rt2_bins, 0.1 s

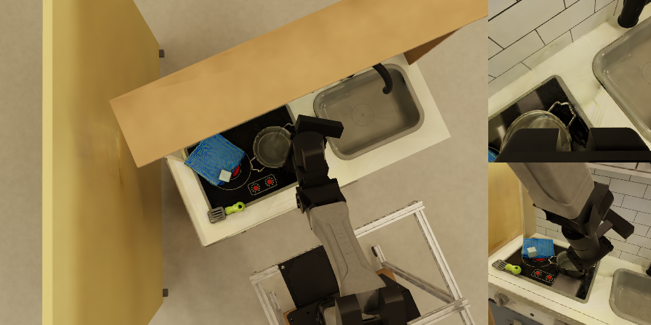R 380 -72 26, 58 -20 -79, -52 -84 -17, 4. Camera 346 70 1032, 5 -2 -100, -40 -92 0

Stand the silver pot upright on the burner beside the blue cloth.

0 128 128 128 128 128 128 255
